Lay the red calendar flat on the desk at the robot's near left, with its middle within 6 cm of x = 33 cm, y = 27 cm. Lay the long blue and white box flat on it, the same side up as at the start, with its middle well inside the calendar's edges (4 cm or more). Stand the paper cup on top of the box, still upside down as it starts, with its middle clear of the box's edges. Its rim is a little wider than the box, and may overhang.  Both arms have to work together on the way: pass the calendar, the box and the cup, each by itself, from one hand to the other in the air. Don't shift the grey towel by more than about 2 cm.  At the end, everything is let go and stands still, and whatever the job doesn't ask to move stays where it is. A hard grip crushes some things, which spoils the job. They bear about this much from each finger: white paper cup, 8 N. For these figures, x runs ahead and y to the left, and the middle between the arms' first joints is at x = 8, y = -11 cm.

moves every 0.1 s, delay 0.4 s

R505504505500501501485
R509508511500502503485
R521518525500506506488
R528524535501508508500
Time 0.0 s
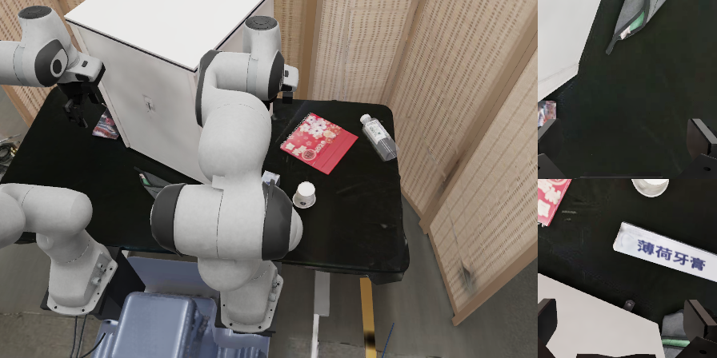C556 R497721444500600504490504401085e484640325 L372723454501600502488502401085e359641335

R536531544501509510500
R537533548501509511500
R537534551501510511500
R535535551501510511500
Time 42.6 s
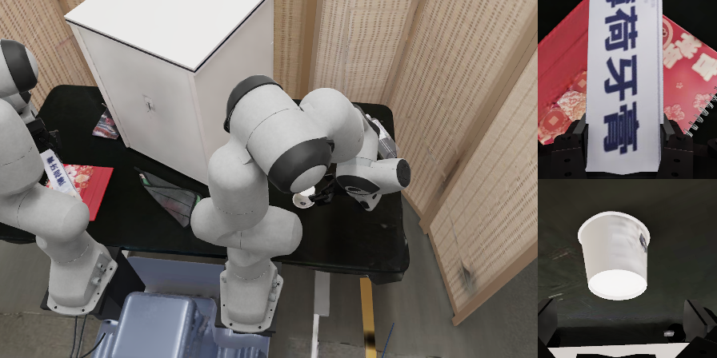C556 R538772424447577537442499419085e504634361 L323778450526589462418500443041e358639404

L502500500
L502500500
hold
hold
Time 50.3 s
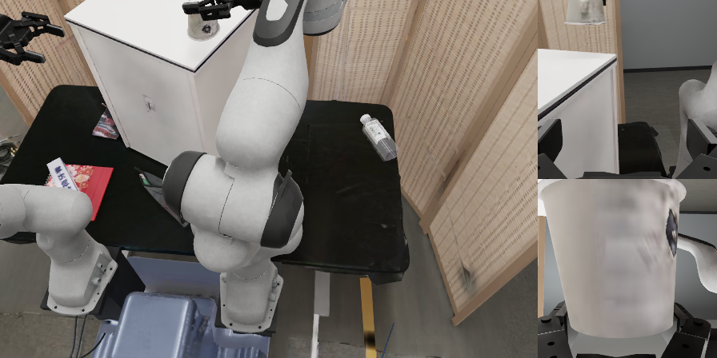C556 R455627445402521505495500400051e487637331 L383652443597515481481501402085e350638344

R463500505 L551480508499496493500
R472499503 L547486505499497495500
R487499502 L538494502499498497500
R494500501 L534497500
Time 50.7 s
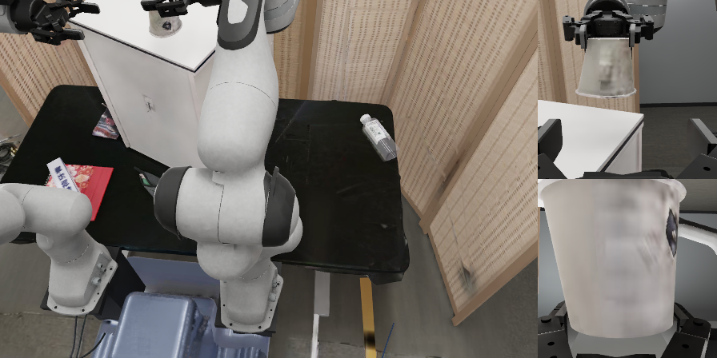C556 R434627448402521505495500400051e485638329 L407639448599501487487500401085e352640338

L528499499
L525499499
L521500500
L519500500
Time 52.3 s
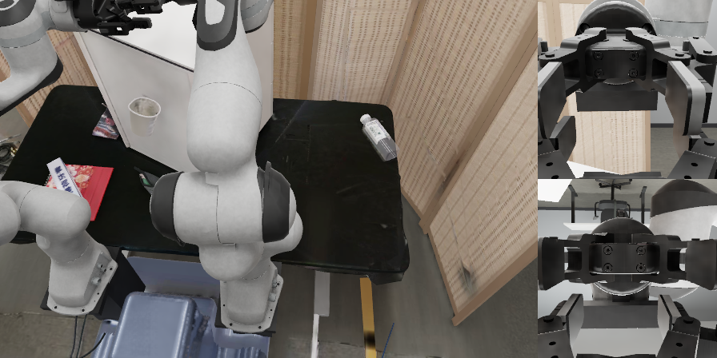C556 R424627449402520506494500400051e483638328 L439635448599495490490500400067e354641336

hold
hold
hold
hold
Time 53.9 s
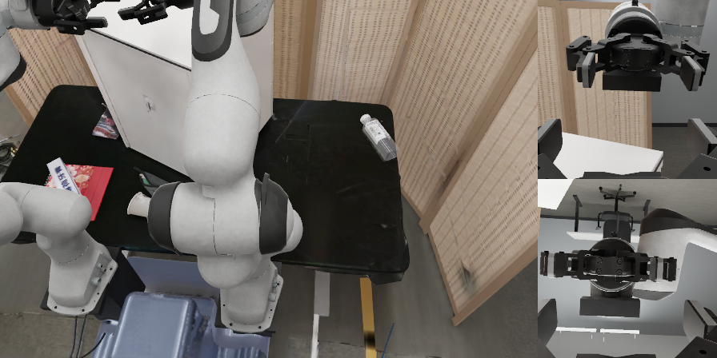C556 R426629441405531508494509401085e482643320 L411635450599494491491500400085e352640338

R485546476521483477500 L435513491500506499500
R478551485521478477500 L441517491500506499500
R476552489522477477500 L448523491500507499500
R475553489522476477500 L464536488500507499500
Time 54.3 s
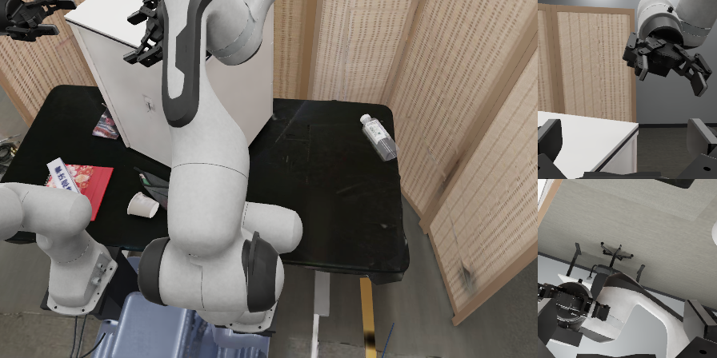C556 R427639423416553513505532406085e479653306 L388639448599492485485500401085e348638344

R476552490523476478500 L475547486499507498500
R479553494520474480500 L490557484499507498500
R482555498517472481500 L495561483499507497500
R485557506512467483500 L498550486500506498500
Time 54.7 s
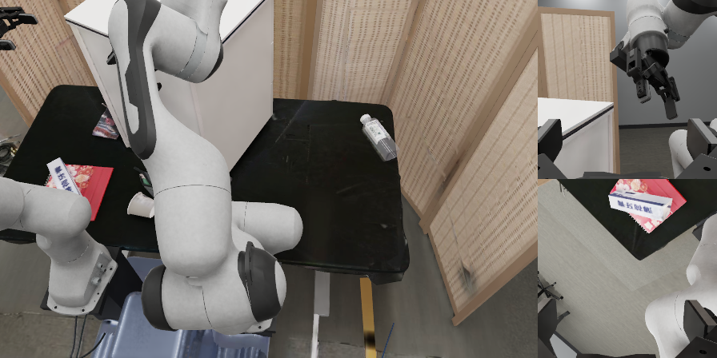C556 R417663415438578509554551434085e480657301 L362649444597490476476500403085e345636357

R487557510510465484500 L498539490500505498500
R489557514508464485500 L498519494
R489556513508464485500 L499509496
R488556512507464485500 L499501497
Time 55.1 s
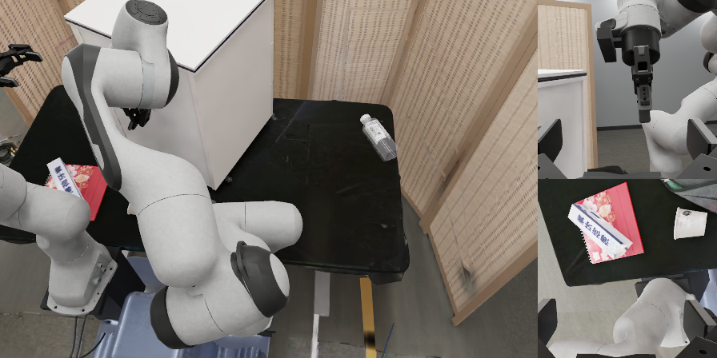C556 R408686413458590509588543479085e482656303 L360673438594486468468500405085e345634367

R488557513507464485500 L499501497
R490559512506466487500 L500501498
R491560509506468489500 L500500498
R495562506504472492500 L500500498
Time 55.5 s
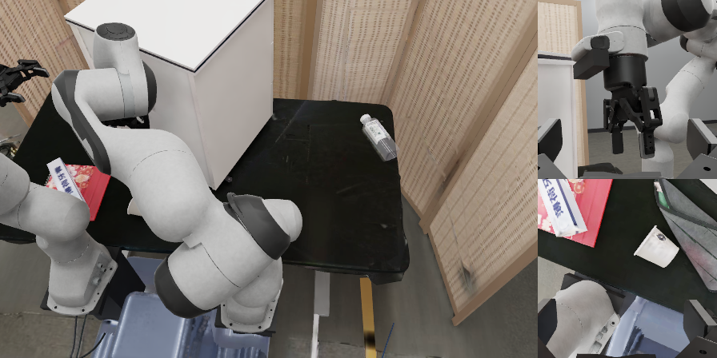C556 R404708417475597501593524527085e483647314 L360678437593486466465500406085e345634373

R496564504502475494500
R498564504500478496500
R497564504500480497500
R497558501500484498500
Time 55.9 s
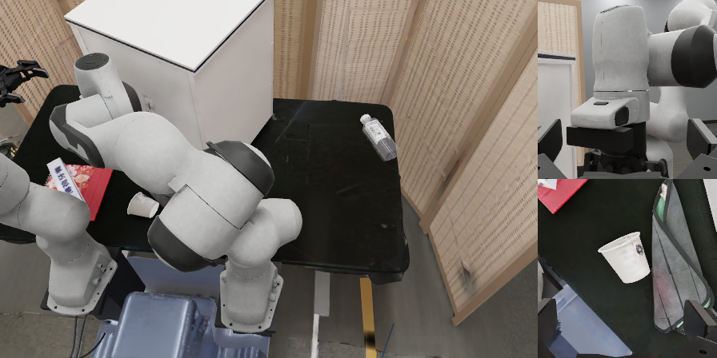C556 R400736421494600501567503574085e478637334 L359678436593486466465500406085e345634373

R497554498501489498500
R498545496501494499500
R498539494
R499526496
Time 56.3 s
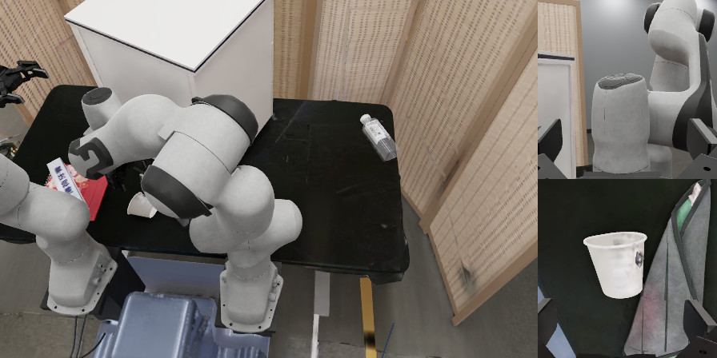C556 R400760421499600499545501589085e473634352 L359678436593486465465500406085e345634373

R499517498
R499507500
R498502499
R499500500
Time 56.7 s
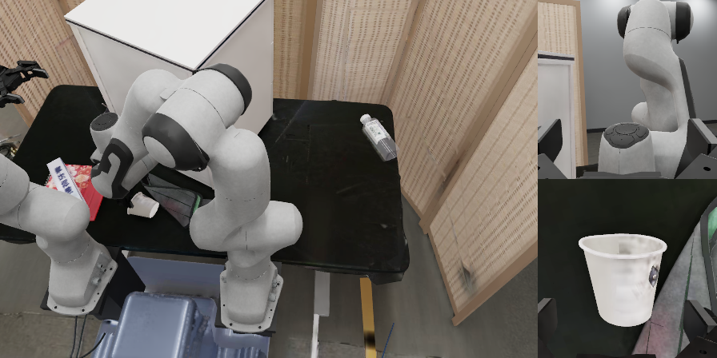C556 R399779419500600499538501593085e471635374 L359678436593486465465500406085e345634373

hold
hold
hold
hold
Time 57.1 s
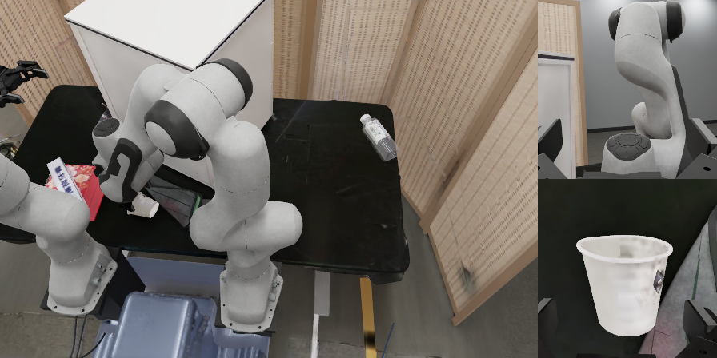C556 R399781419500600500538501593085e470636379 L359678436593486465465500406085e345634373

hold
hold
hold
hold
R500500500500509500500
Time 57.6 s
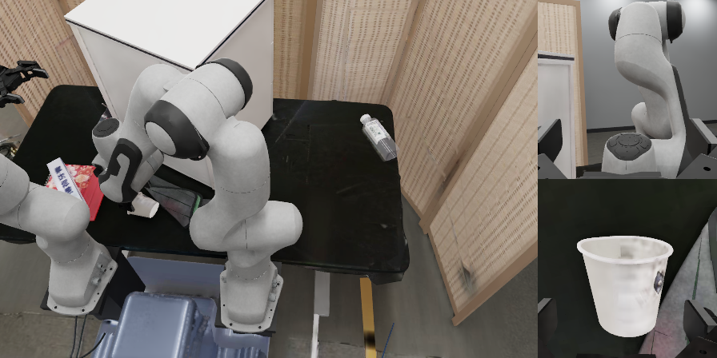C556 R399781419500600500538500593085e470636379 L359678436593486465465500406085e345634373

R500500500500517500500
R500500500499532501500
R501500500499544502500
R501500501500549502500
R501500500500551502500
R501500500499552502500
R502500501499552502500
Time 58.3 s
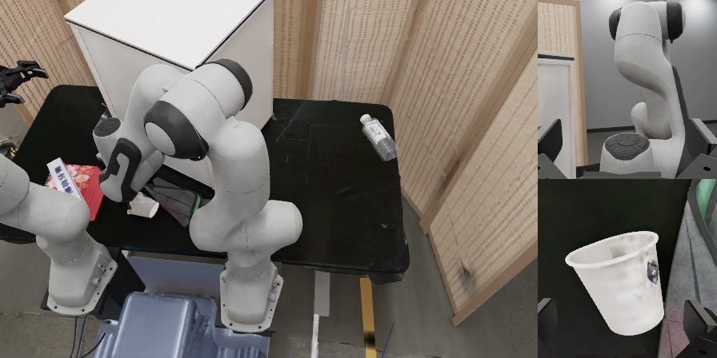C556 R399781419499600499569501572085e470636378 L359678436593486465465500406085e345634373

R501501500500543502500
R500502500500535502500
R500508500500519501500
R499514501500507500500
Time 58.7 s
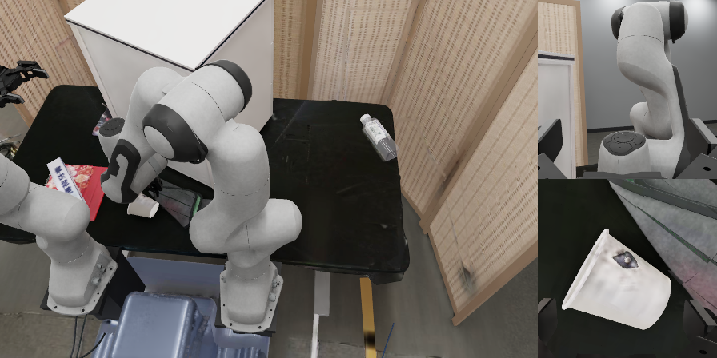C556 R400781420496600500600504502085e470636377 L359678436593486465465500406085e345634373

R498521500
R497524502
R498520502
R497517501
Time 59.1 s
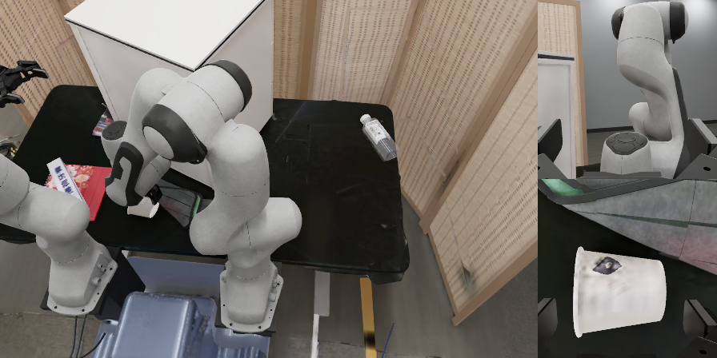C556 R401783420495600503592506461085e469637380 L359678436593486465465500406085e345634373

R498509501
R498506501
R499502502500500500488
R499502501500500500488
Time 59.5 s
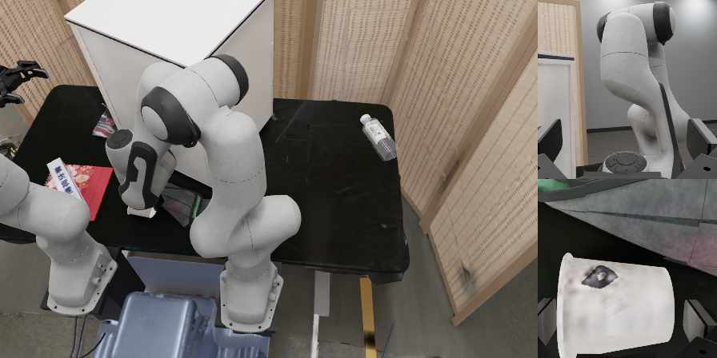C556 R400791420494600502592506460085e467640389 L359678436593486465465500406085e345634373

R499501500499500500491
hold
hold
hold
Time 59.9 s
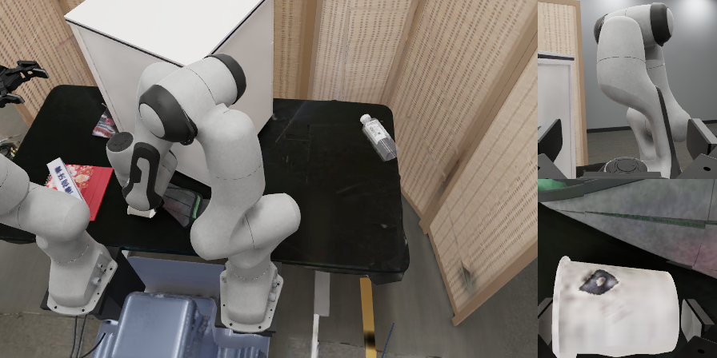C556 R400793420495600503592506460078e466641391 L359678436593486465465500406085e345634373

hold
hold
hold
hold
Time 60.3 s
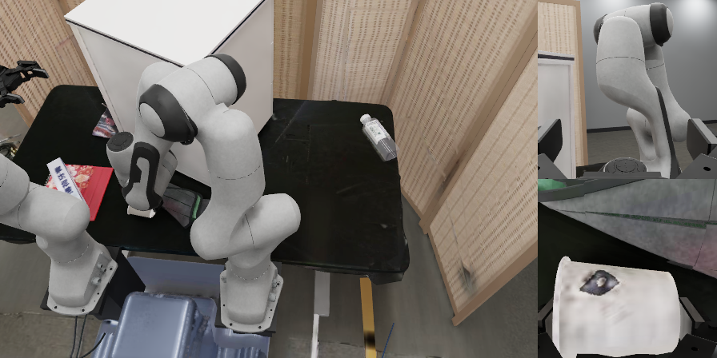C556 R400793420494600502592506460073e466641391 L359678436593486465465500406085e345634373

hold
hold
hold
hold
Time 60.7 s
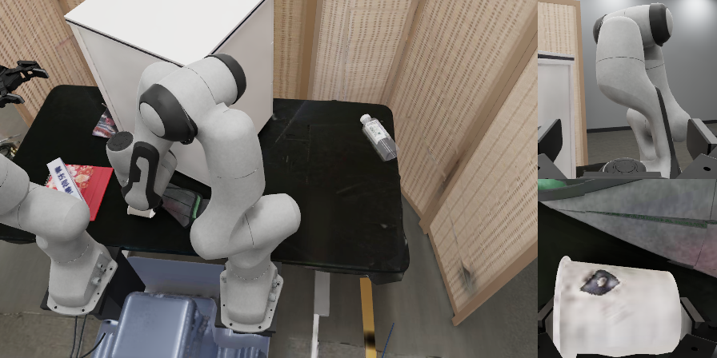C556 R400793420495600502592506460073e466642391 L359678436593486465465500406085e345634373

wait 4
R500499499
R501498497
R501498497
R502498498
R501498499
R501499500
hold
hold
hold
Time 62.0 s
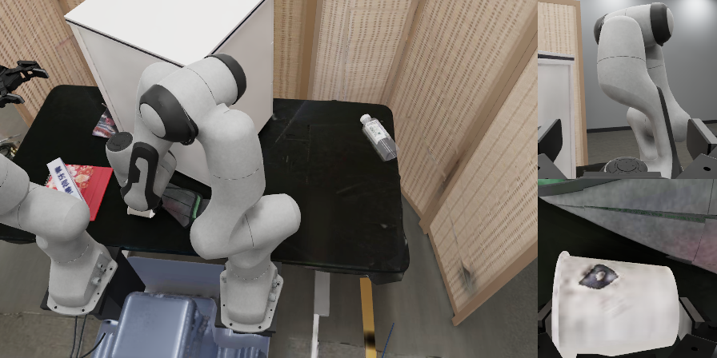C556 R400793420494600502592506460073e466641391 L359678436593486465465500406085e345634373

R502499499
R503500499
R502500499
hold
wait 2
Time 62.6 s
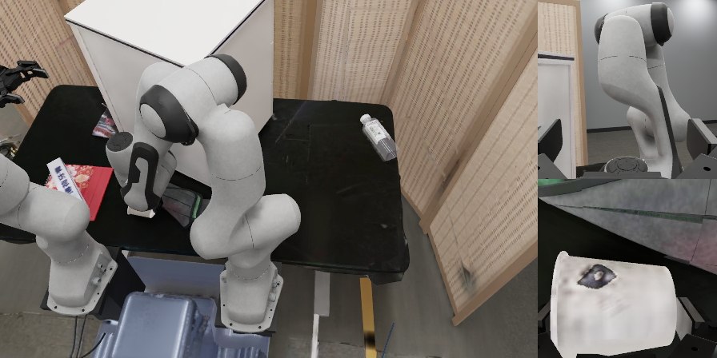C556 R400793419495600502592506460073e466641390 L359678436593486465465500406085e345634373

R498501501501500502500
R498501501502500504500
R498503501503500506500
R498504500503500506500
R498503500502500504500
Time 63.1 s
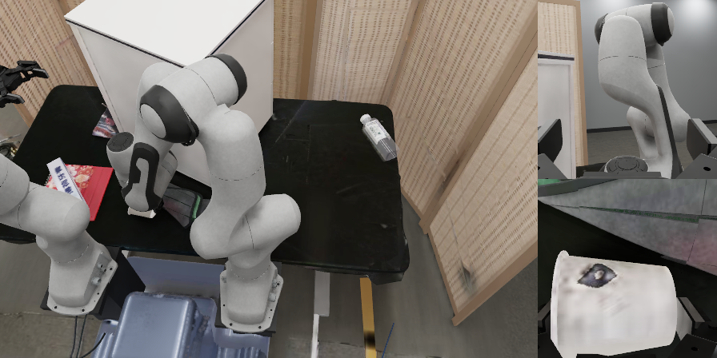C556 R401793419494600502592506460073e466641390 L359678436593486465465500406085e345634373

R499502500
R499500500500500500493
R499500500500500500493
R499501500500500500495
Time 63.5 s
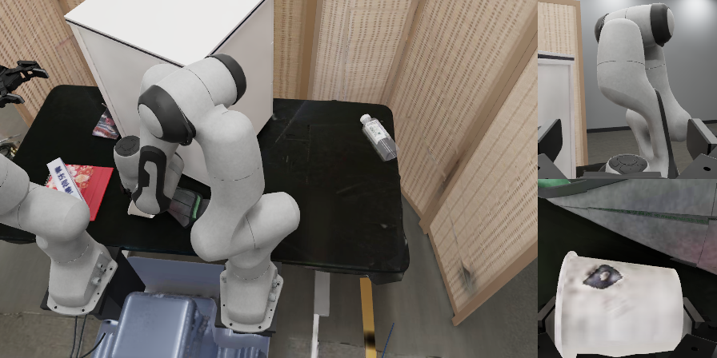C556 R400793420487599506591514461073e465641391 L359678436593486465465500406085e345634373

R500501500
hold
hold
hold
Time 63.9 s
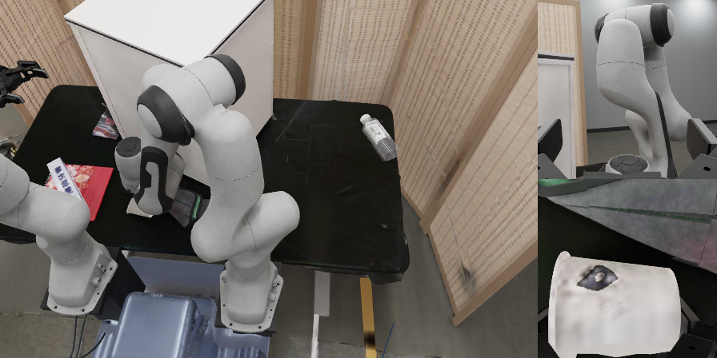C556 R400793420486599506591515461066e465641391 L359678436593486465465500406085e345634373

hold
hold
hold
hold
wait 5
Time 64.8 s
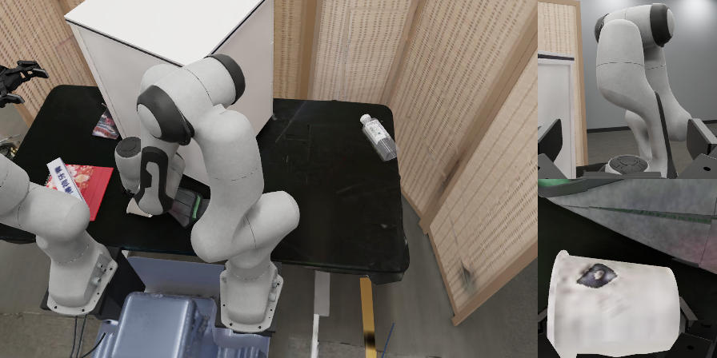C556 R400794420486599506591515461066e465641391 L359678436593486465465500406085e345634373

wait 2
R500495500
R500491500
R500480502
R500471503
R500467504
R501468503
R500481501
R501491500
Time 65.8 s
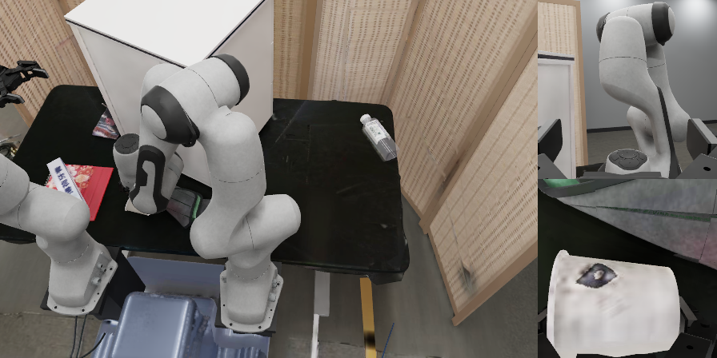C556 R399789420486599506591515461066e468639387 L359678436593486465465500406085e345634373

hold
R501500502
hold
hold
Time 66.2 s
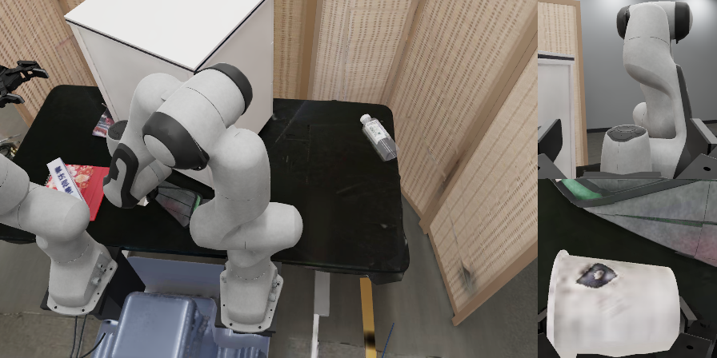C556 R399778421486599506591515461066e471635373 L359678436593486465465500406085e345634373

hold
R501493501500503500500
R501487501499507501500
R501470501498516503500
R500459500497522504500
R500447501496526505500
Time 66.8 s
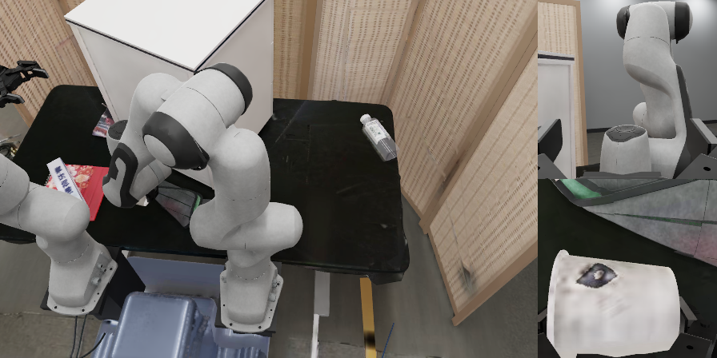C556 R399778422486599506590515459066e471635368 L359678436593486465465500406085e345634373

R501445502494530506500
R501447502493531509500
R501450500492530510500
R499456498491530513500
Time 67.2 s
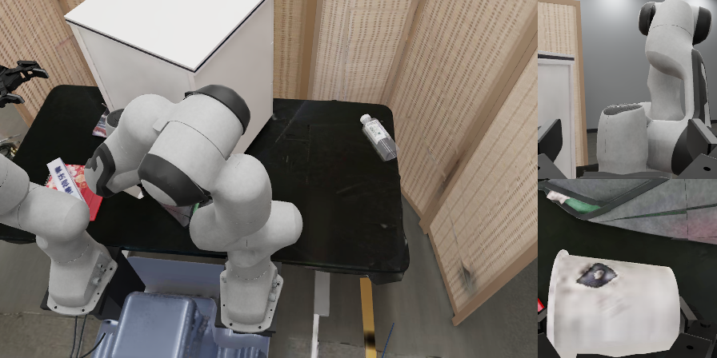C556 R399765423483598507576518437066e472634352 L359678436593486465465500406085e345634373

R497459498490531516500
R496463497489530519500
R497464495489530520500
R497464496490531520500
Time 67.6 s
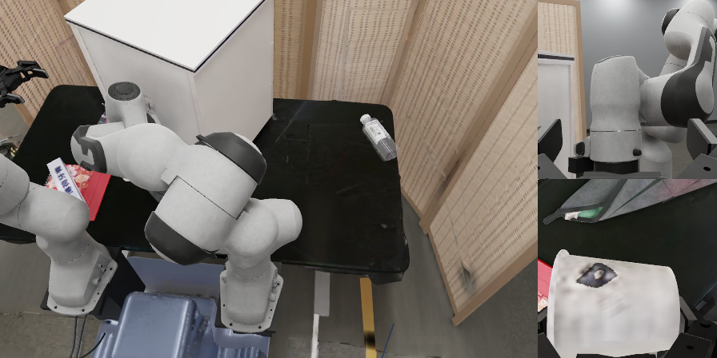C556 R399744424473596507536517408066e478638330 L359678436593486465465500406085e345634373

R497463496490531520500 L501499500
R495464496489529520500
R495464498488528521500 L501499500500500499500
R493464500485525522500 L501499501
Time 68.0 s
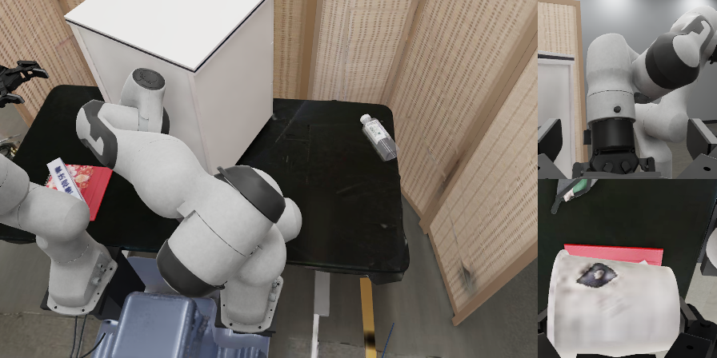C556 R397727424451587510486503401066e484644318 L359678436593486465465500406085e345634373

R492463500483522524500
R490463502480518526500
R489463503480517527500 L500499500
R488462504480516528500 L501498500499500499500
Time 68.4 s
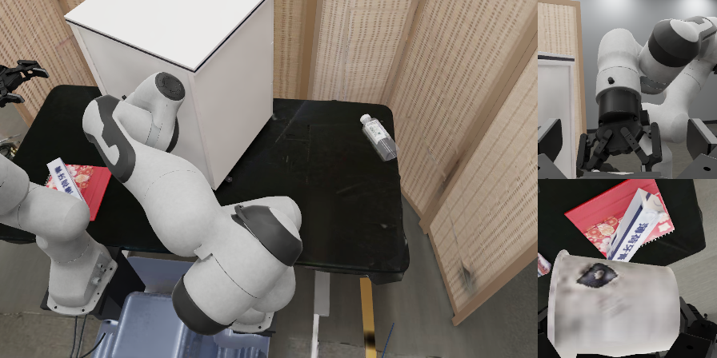C556 R395712424434572521448475418066e489651308 L360678436593486466465500406085e345634372

R487462504480516528500 L501498500
R485464504481515527500
R484466505482514526500
R477471507484510524500
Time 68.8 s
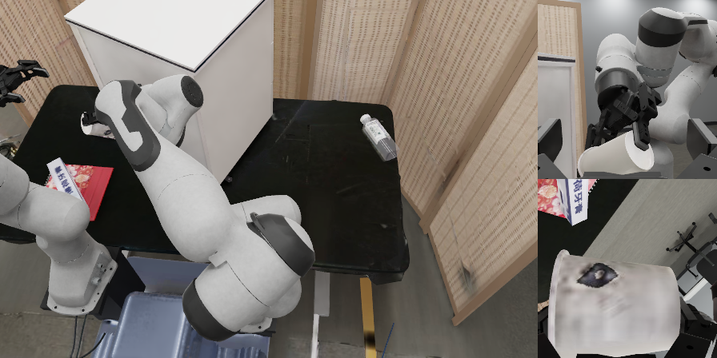C556 R391696425417550524446433449066e494653306 L360677436593485466465500406085e345634372

R472476510486507522500
R472482512489504517500
R475486511493503514500
R483491506496502509500
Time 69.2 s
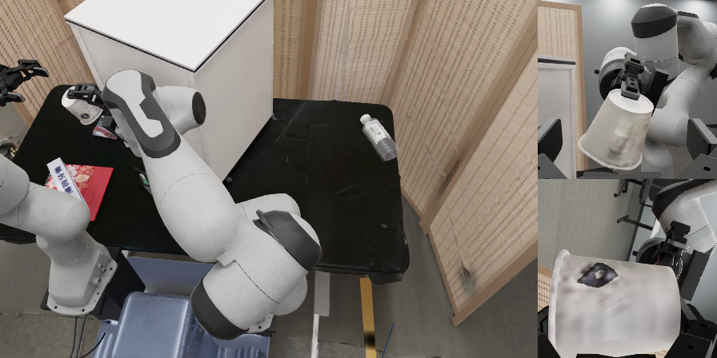C556 R385681427408523532470406483066e495652307 L360677436593484466465500406085e345634372

R490495503498501505500
R497497501
R499497500
hold
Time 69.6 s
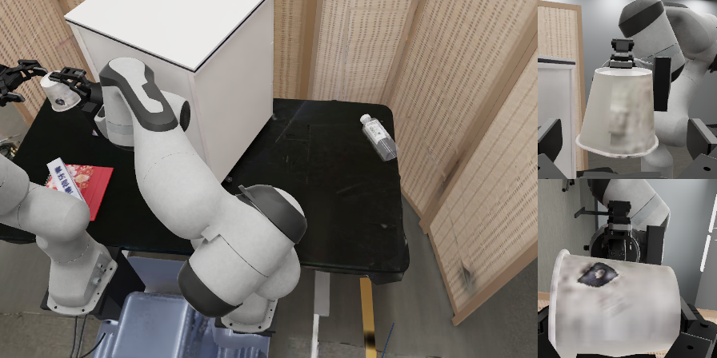C556 R375674431406506534493400499066e491646314 L360677436593484466465500406085e345634372

hold
hold
L505499499
L510498498
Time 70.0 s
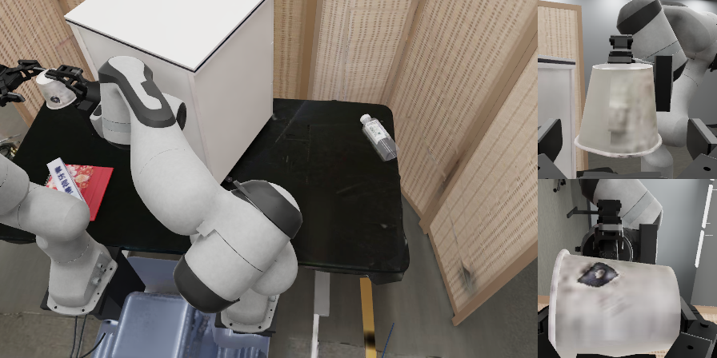C556 R373673432406505535495400501066e489645315 L360677436593484466465500406085e345634372

L520496496499500500500
L526494495
L527494494
L524495494499500500500
L520497493
L519497493
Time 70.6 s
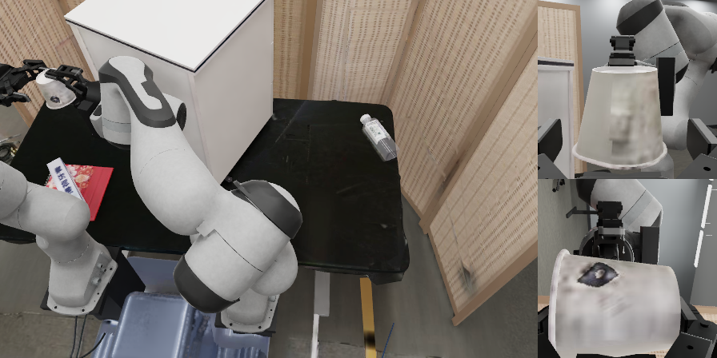C556 R373673432406504535496400500066e489645315 L367675435592484465465500406085e344635366

L516497494
L513497495
L508499498
L504500500
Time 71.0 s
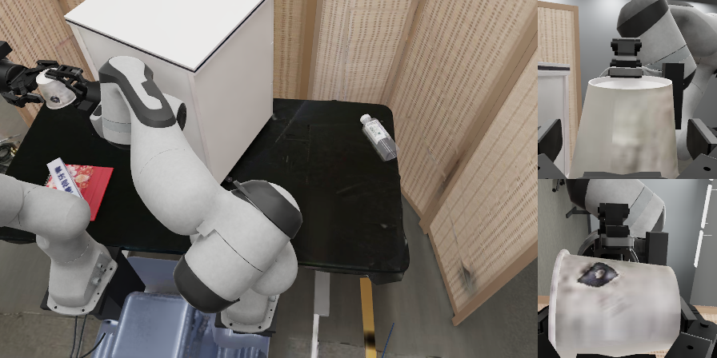C556 R373673432406504535496400500066e489645315 L375674432592484465464499407085e344636357

hold
hold
hold
hold
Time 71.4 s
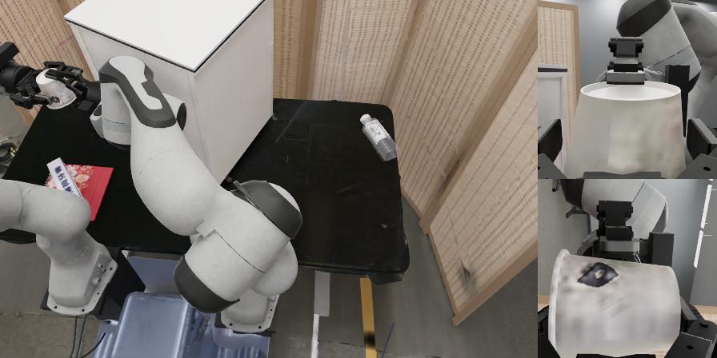C556 R373673432406504535496400500066e489645315 L380673430592484465464499407085e344637352

L500499500499500500482
L500499500500500500482
L500500500500500500485
L500500500500500500494
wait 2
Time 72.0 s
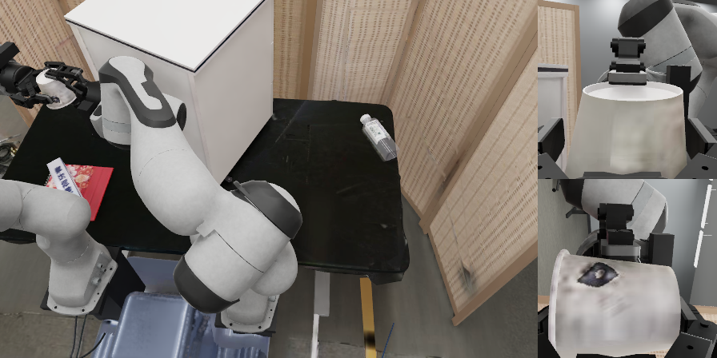C556 R373673432406504535496400500066e489645315 L380673431592483465465498407078e344637352

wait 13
R500500500500500500512
R500500500500500500512
R500500501500500500509
R501500502
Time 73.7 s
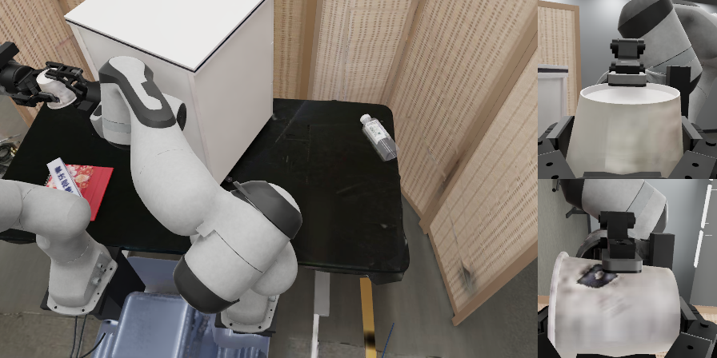C556 R373673432406504535496400500066e489645315 L380673431592483465465498407067e344637352

hold
hold
hold
hold
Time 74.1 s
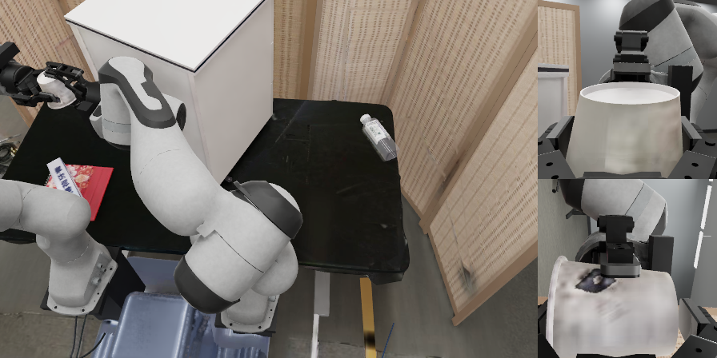C556 R373673431406504535496400500078e489645315 L380673431592483465465498406067e344637352

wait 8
R500500500500500500507
R500500500500500500507
R500500500500500500505
hold
hold
hold
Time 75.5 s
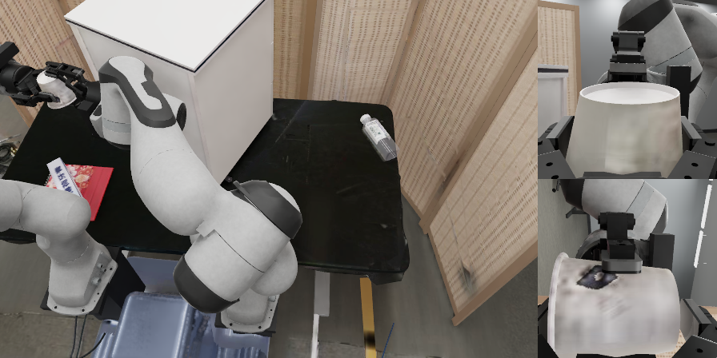C556 R373673432406504535496400500082e489645315 L380673431592483465465498407067e344637352

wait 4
R504500499
R507500497
R517500493
R524500488
R533497485
R536496484
R538492483 L494503501
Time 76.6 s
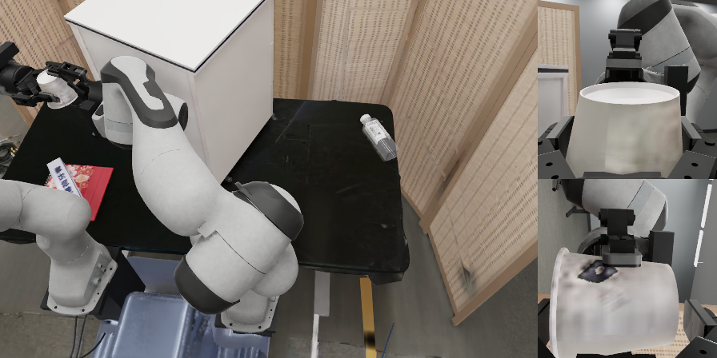C556 R376673431406504535496400500085e492647313 L380673431592483465465498407067e344637352

R538490483 L489505503
R533488485 L477509507
R528488488 L471512510
R518493493e524515498 L464517511501500501500
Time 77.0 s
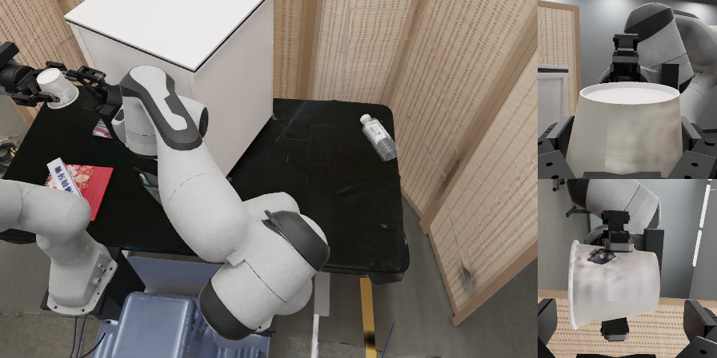C556 R388671427406504535496400500085e501654306 L380673431592483465465498406067e344637353

R512495495e519509501 L463521511501499502500
R504500497 L463528510501496503500
R502500499 L465534510501494504500
L467541508502491505500
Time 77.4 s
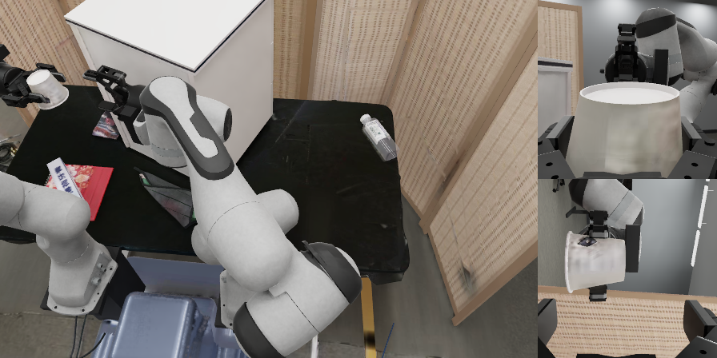C556 R401666422406504535496400500085e513665300 L370677433593483466466498406067e344635362

L468544507502490506500
L470547506502490506500
Re506499504 L473548506502491505500
Re508499505 L478552506501494504500
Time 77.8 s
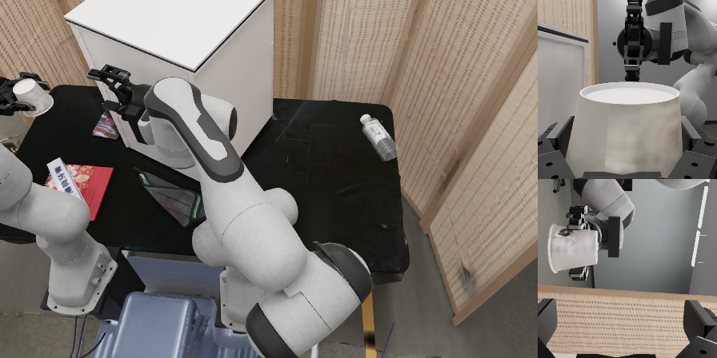C556 R403666421406504535496400500085e517666300 L355689438596488474474498404067e346634380

L481554504501497502500
L486557503
L488558502
L491556502
